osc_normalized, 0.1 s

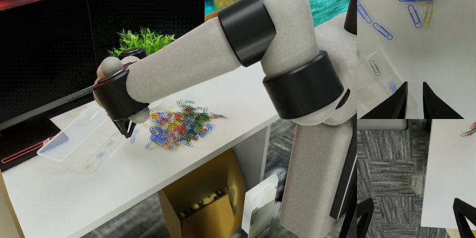R 296 -277 230, -4 1 -100, 100 0 -4, 89. L 490 101 79, -1 -1 -100, -99 10 1, 17. Camera -270 646 773, 59 -57 -58, -70 -72 0

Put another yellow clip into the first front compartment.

[0.000, 0.000, 0.000, 0.000, 0.000, 0.000, -0.99, -0.027, -0.080, 0.002, 0.004, -0.004, -0.038, 0.59]
